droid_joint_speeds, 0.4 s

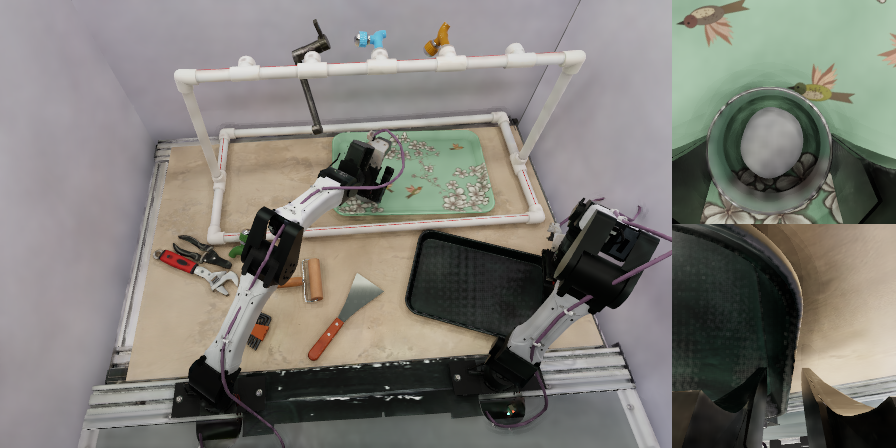R joints -39 106 64 -58 7 -19, 160 -481 23, -23 2 -97, -34 -94 6, 24. L joints -36 149 126 -19 0 1, 531 -78 31, 60 -44 -67, -59 -81 -1, 80. Camera -155 42 971, 51 -2 -86, -7 -100 -2

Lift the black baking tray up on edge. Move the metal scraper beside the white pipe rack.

[0.00, 0.00, 0.01, -0.03, 0.00, 0.00, 0.74, 0.00, -0.01, -0.03, 0.03, 0.00, 0.00, 0.00]
